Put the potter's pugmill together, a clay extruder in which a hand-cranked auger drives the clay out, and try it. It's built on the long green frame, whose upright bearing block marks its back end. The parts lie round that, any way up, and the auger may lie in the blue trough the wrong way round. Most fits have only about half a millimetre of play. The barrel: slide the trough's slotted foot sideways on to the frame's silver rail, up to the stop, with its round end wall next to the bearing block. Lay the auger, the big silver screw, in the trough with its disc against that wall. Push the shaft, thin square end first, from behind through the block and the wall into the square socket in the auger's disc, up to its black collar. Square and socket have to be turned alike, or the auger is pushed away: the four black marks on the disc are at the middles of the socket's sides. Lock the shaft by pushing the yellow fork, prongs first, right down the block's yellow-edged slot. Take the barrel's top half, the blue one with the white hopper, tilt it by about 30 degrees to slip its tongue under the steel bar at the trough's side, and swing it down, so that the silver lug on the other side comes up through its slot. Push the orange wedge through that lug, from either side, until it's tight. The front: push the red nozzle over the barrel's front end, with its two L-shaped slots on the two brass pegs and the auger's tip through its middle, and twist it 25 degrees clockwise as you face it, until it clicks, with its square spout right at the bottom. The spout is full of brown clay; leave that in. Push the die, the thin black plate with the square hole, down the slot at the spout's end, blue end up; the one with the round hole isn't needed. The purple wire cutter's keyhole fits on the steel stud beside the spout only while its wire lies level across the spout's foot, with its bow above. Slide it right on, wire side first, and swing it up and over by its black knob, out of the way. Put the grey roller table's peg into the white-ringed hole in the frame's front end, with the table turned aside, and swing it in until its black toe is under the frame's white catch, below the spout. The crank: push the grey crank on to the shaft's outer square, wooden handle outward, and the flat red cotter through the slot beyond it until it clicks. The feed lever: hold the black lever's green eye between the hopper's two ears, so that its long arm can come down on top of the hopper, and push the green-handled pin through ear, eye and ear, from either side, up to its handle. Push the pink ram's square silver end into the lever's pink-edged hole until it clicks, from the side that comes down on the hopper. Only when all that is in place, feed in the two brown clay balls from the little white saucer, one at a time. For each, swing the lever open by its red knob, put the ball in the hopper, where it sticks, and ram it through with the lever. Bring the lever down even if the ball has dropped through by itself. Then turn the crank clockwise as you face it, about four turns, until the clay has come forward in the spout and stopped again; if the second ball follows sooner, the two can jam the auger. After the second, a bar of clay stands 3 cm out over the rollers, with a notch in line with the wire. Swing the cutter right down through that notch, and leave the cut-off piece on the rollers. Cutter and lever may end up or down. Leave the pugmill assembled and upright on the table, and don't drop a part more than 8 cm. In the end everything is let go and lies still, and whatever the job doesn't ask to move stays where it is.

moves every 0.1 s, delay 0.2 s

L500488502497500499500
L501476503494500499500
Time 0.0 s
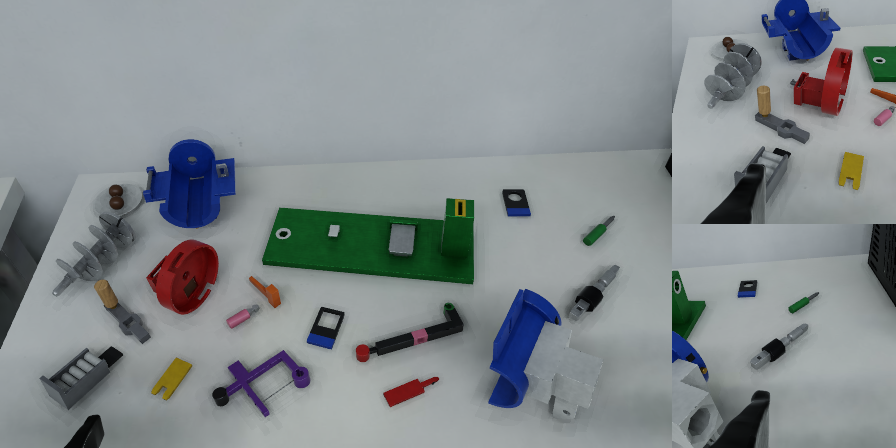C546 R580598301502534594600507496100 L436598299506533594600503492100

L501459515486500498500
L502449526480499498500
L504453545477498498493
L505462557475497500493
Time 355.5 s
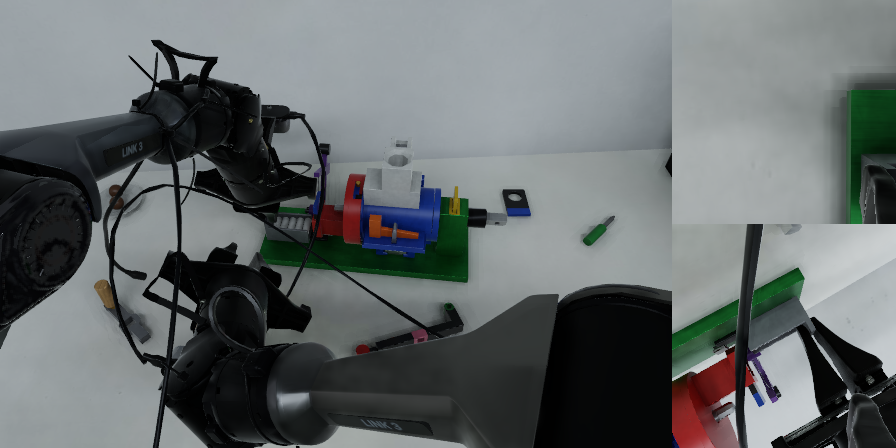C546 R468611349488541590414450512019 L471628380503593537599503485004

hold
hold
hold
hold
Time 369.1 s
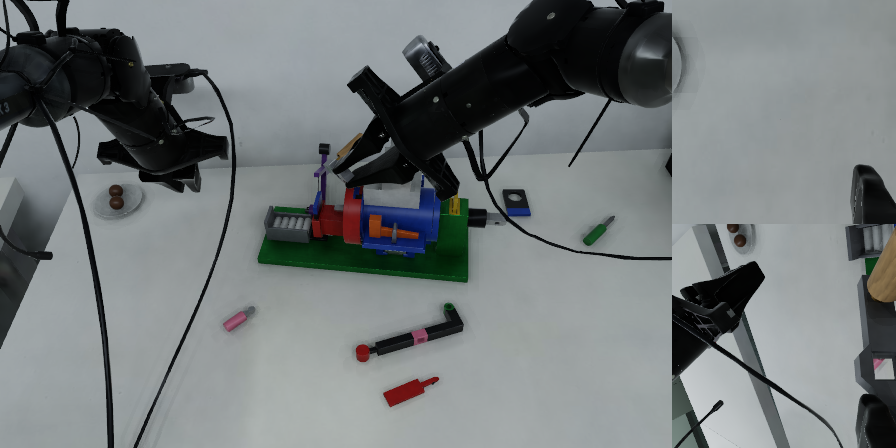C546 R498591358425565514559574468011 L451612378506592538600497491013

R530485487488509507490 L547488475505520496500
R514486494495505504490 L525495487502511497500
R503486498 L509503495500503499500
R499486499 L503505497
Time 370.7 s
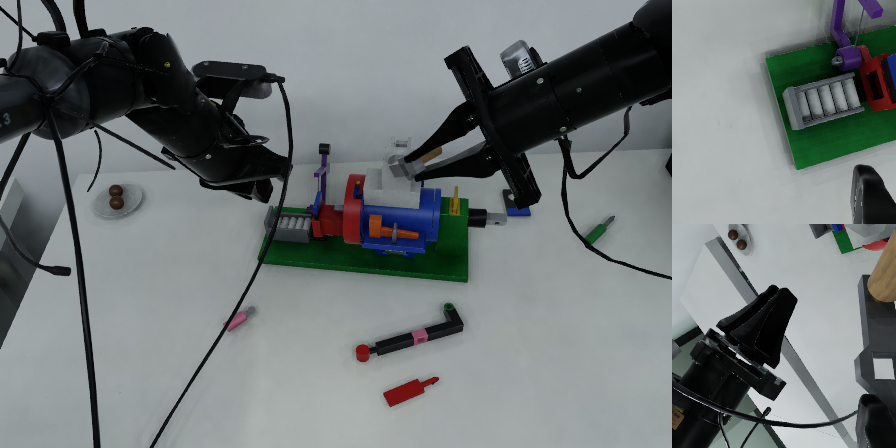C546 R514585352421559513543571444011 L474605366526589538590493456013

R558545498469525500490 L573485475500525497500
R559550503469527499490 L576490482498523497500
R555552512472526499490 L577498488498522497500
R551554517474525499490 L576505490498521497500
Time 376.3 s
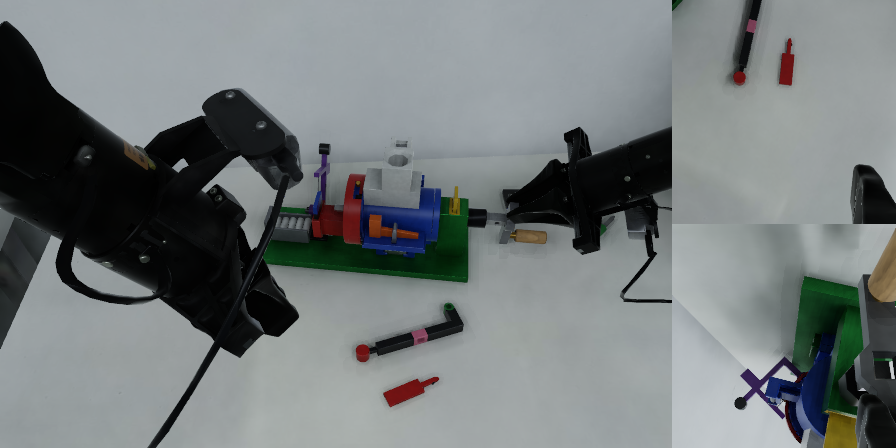C546 R543615366428564526486523404011 L486579308547587516548489413012

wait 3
R499500501
R497500501
R495500502
R494500502
R496500502
R498500502
R499500502
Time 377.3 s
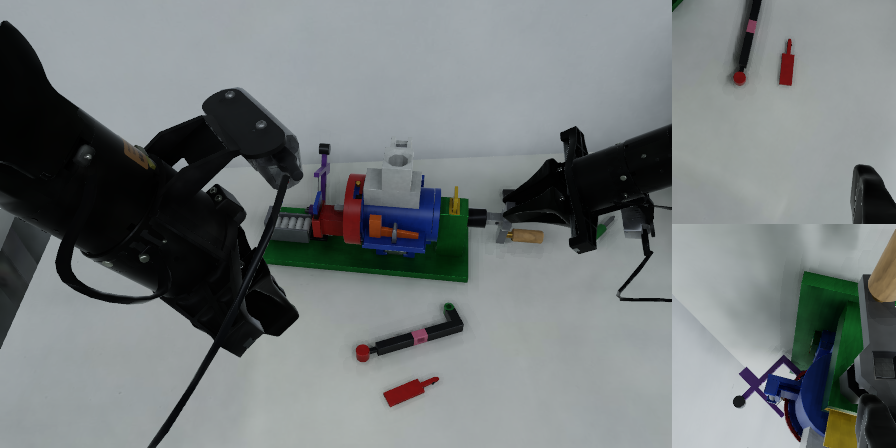C546 R542615366428564526486523404011 L486579308547587516548489413012

R499500502
hold
hold
hold
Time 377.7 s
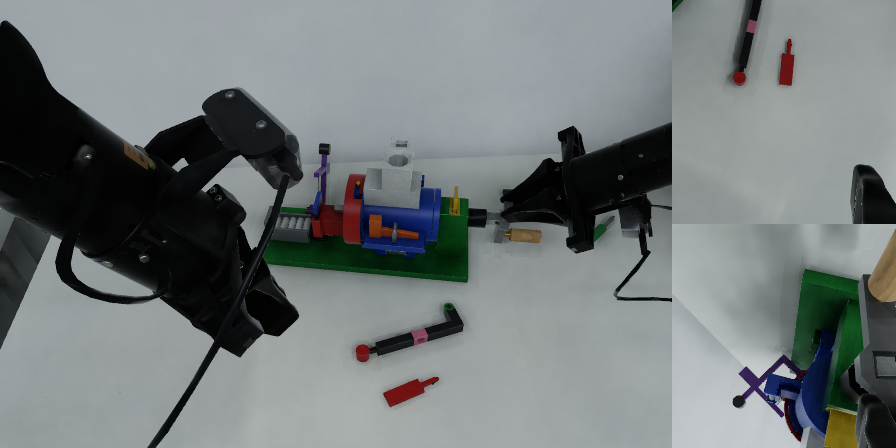C546 R542615366428564526486523404011 L486579308547587516548489413012

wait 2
R497500501
R494500501
R494500501
R494500501
R493500501500501499490
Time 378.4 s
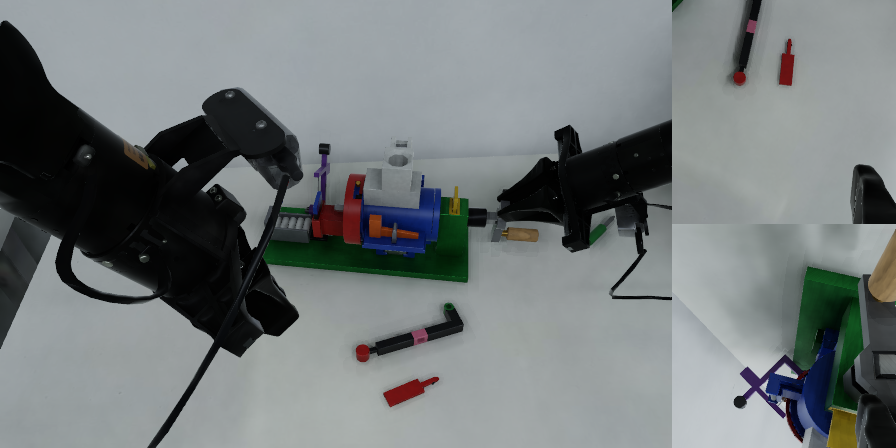C546 R541615367428564526486523404011 L486579308547587516548489413012

R494500501
R492500501
R493500501
R494499501
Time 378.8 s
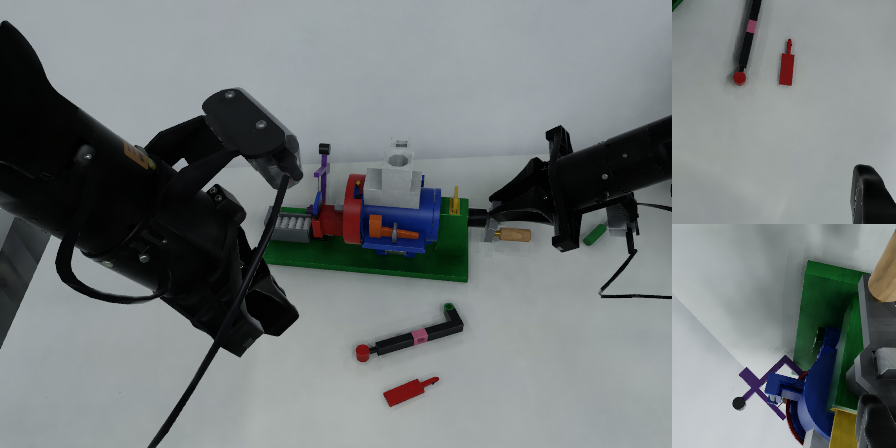C546 R538615367429565526486523404011 L486579308547587516548489413012

R496499501
R496499501
R496499501
R496499501
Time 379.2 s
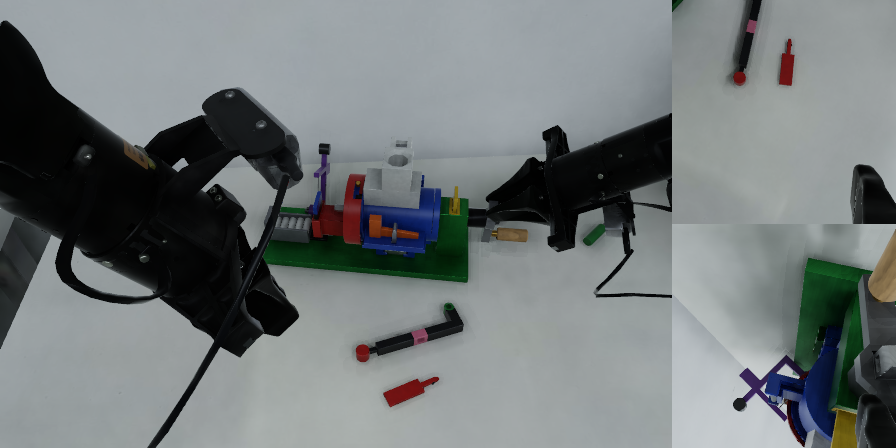C546 R538615367429565527485523404011 L486579308547587516548489413012

R496499501
R496499501
R496500501
R496500500
R496499500
R496499500
R496499500
R496499500
R496499500
R498500500
R500500500
R500500500500500500514
R500500501500500500513
R500500501500500500510
R504502499
R506504498
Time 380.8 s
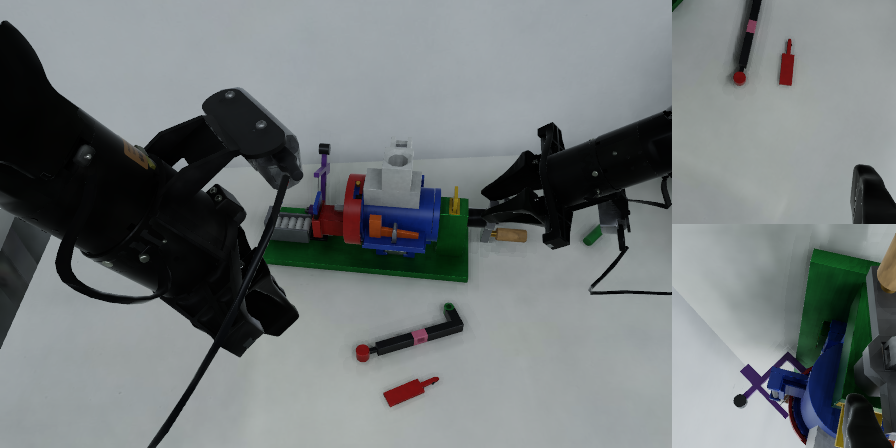C546 R536614368429565527486524404023 L486579308547587516548489413012

R507504498
R511500497
R514497495
R518491492
R519485488
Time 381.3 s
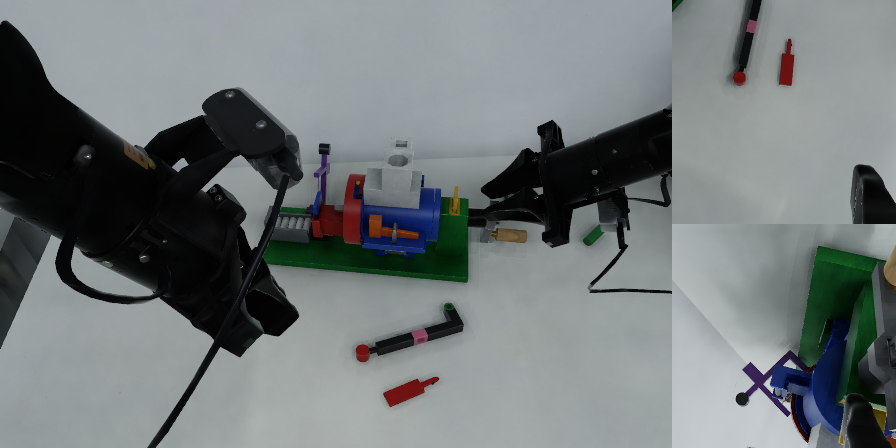C546 R537614368429565528485525404023 L486579308547587516548489413012

R514487488
R507493490
R502498491
R501500491
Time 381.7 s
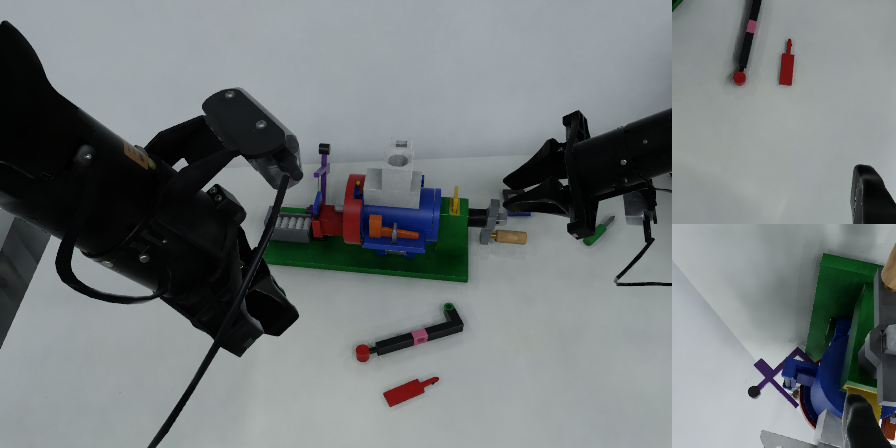C546 R542610368429565529484525404023 L486579308547587516548489413012

R501500492
R501500492
R501499494
R500499496
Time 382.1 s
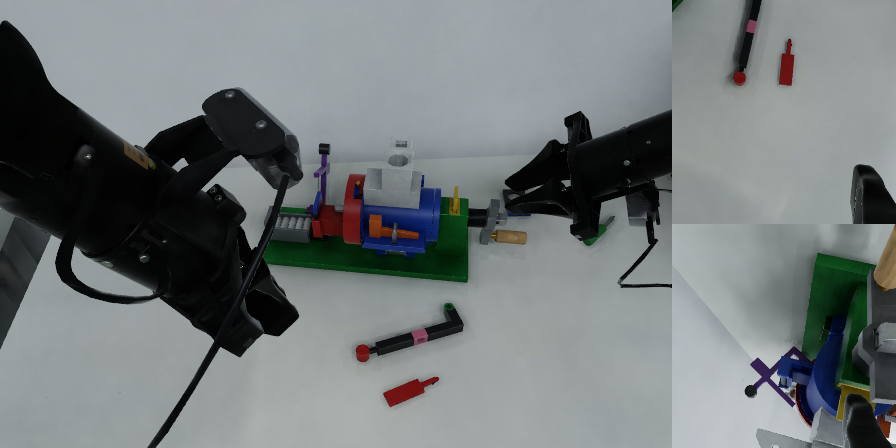C546 R542610367429565528484524404023 L486579308547587516548489413012

hold
hold
hold
hold
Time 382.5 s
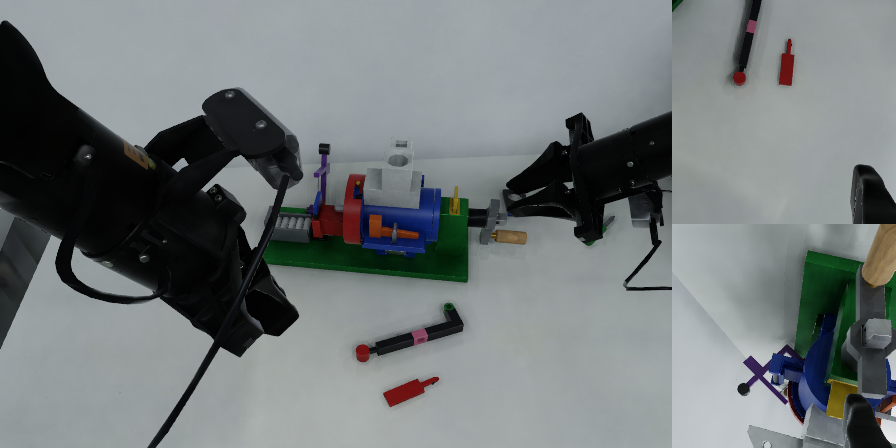C546 R543610366429565527486523404023 L486579308547587516548489413012

L506503508500500501500
L512506515500500503500
L521527524499501506500
L528547529498502510500
L532563529499503512510
L533569525500504513510
